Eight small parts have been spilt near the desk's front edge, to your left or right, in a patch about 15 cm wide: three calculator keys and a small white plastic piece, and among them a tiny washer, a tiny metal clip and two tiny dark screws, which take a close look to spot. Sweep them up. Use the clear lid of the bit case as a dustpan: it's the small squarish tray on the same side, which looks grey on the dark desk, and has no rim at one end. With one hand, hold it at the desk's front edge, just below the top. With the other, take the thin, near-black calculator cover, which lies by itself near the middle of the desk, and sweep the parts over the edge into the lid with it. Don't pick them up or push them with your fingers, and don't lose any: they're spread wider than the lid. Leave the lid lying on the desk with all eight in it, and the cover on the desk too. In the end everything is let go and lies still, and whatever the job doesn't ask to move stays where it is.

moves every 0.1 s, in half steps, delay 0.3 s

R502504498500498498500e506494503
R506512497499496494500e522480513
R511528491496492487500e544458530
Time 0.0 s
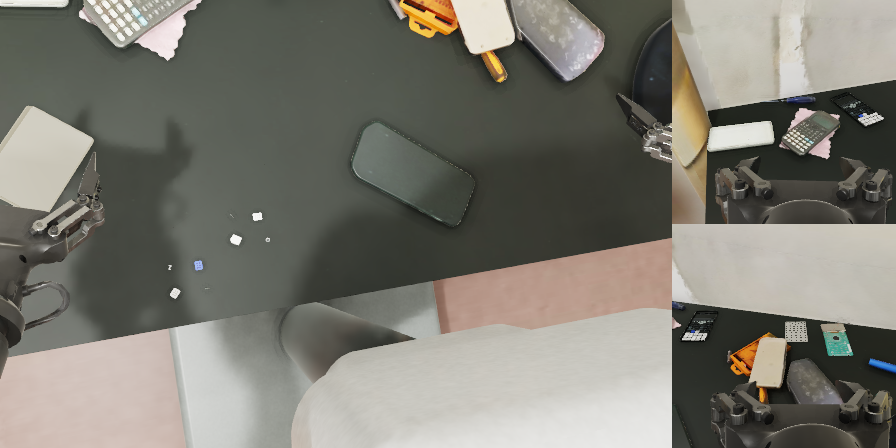C578 R626665306465560572590500543090e666595163 L466664280511557581599498488089e488622136

R512540487492486481500e564438551
R508552483491480477500e577424573
R498560482493474477500e584418596
R485568476491468479500e583418620
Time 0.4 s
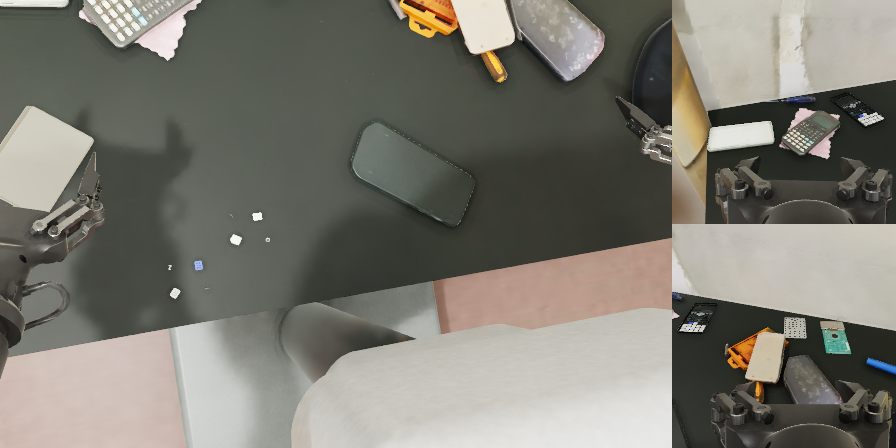C578 R627668306466562571588495546090e671590167 L466664280511557581599498488089e488622136

R468576467488464482500e578426642
R453580461490464487500e566440658
R436584451491464493500e552460670
R418584434490462499500e535484672
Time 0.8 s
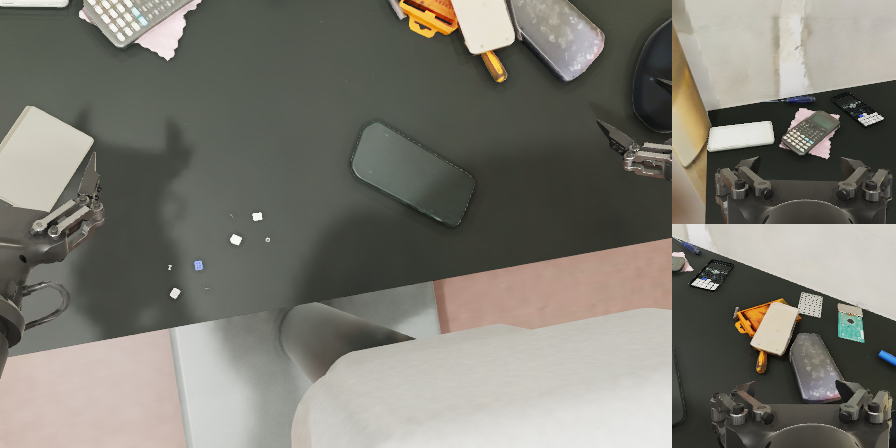C578 R627679303465570562578485561090e686575186 L466664280511557581599498488089e488622136

R406582421487464504500e520506668
R401576414487470508500e507528656
R401564410486474512500e496544637
R407554409486478514500e489550614
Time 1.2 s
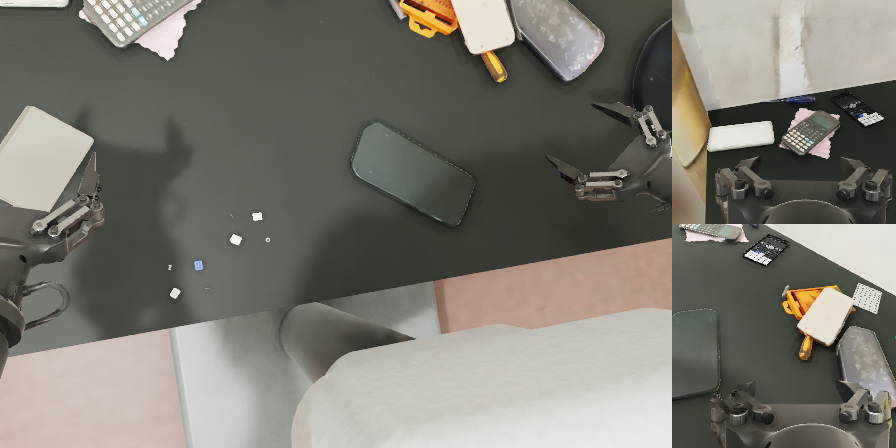C578 R614693294454573550561485578090e695569218 L466664280511557581599498488089e488622136

R422542421488482513500e486552587
R438530433491488509500e486544561
R463518459495494505500e491528537
R484508482e496512518
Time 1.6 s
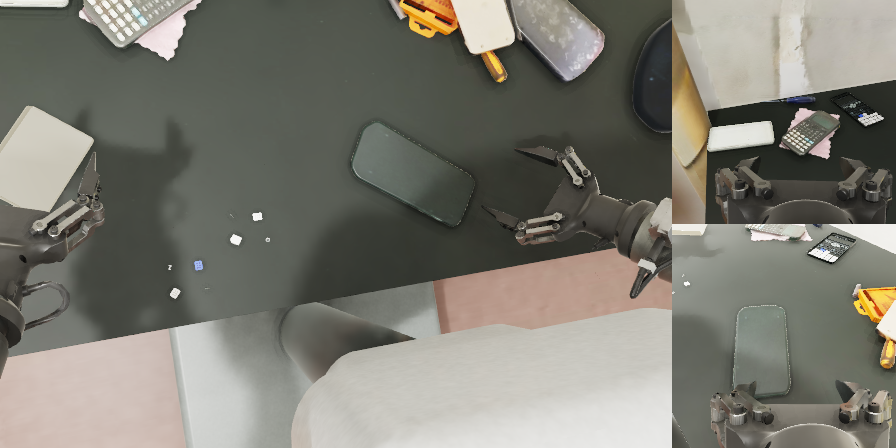C578 R596704279441572536548496587090e695575242 L466664280511557581599498488089e488622136

R498502498
hold
hold
hold
